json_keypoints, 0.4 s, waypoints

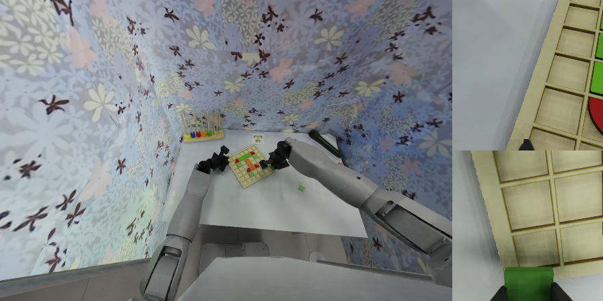R 544 -215 41, 1 0 -100, 95 33 1, 23. L 614 50 19, 60 -59 -55, -70 -71 -1, 0. Base. Camera 162 61 824, 53 0 -85, -1 -100 0
{"right": {"points": [543.1, -215.5, 161.0, 524.1, -222.2, 40.8, 564.8, -208.1, 41.2]}, "left": {"points": [542.3, 120.6, 85.1, 606.8, 43.2, 19.2, 620.9, 57.3, 19.3]}, "base": [0.0, 0.0, 0.000]}

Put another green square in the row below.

{"right": {"points": [533.1, -163.5, 158.8, 517.8, -169.9, 38.6, 551.0, -155.8, 39.1]}, "left": {"points": [537.9, 122.6, 76.8, 601.6, 46.5, 8.5, 615.6, 60.8, 8.7]}, "base": [-0.3, -0.9, 0.000]}
